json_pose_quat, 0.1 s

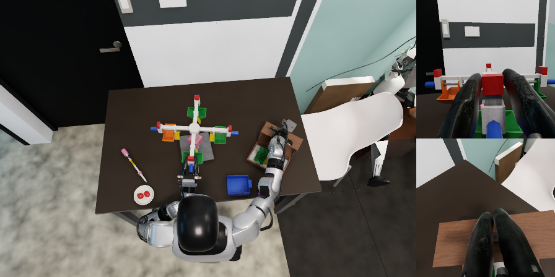R 447 -387 187, 71 -48 -53, -55 -83 2, 0. L 290 42 250, 94 -9 34, -10 -99 2, 23. Camera -102 -7 1198, 45 -2 -89, -4 -100 1
{"right": {"position": [0.447, -0.387, 0.187], "rotation": [0.147, 0.837, -0.248, 0.464], "gripper": 0.000}, "left": {"position": [0.290, 0.042, 0.250], "rotation": [0.047, 0.576, -0.020, 0.816], "gripper": 0.023}}

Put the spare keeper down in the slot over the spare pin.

{"right": {"position": [0.446, -0.387, 0.187]}, "left": {"position": [0.290, 0.042, 0.240], "rotation": [0.044, 0.577, -0.026, 0.815], "gripper": 0.000}}
